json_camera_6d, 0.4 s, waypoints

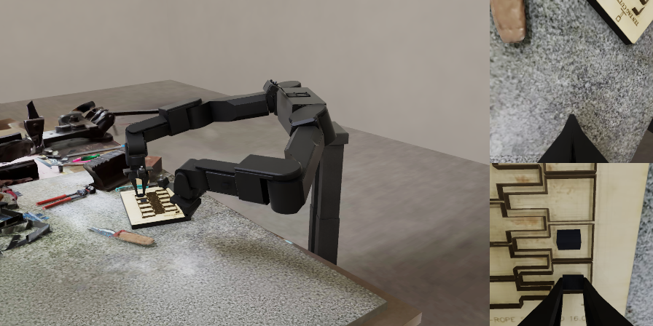R -382 110 1859, 6 98 18, -94 11 -31, 20. L -172 160 1538, -9 78 62, 50 -50 71, 0. Base. Camera 775, 0 -94 -34
{"right": {"position": [-0.382, 0.110, 1.859], "rotation": [0.324, 0.156, -0.933, -0.944, 0.111, -0.309], "gripper": 0.020}, "left": {"position": [-0.172, 0.160, 1.538], "rotation": [-0.864, -0.367, 0.344, 0.496, -0.504, 0.707], "gripper": 0.000}, "base": [0.000, 0.000, 0.000]}

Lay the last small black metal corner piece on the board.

{"right": {"position": [-0.382, 0.112, 1.860], "rotation": [0.324, 0.156, -0.933, -0.944, 0.111, -0.309], "gripper": 0.036}, "left": {"position": [-0.172, 0.161, 1.540], "rotation": [-0.864, -0.366, 0.345, 0.496, -0.506, 0.706], "gripper": 0.000}, "base": [0.000, 0.000, 0.001]}
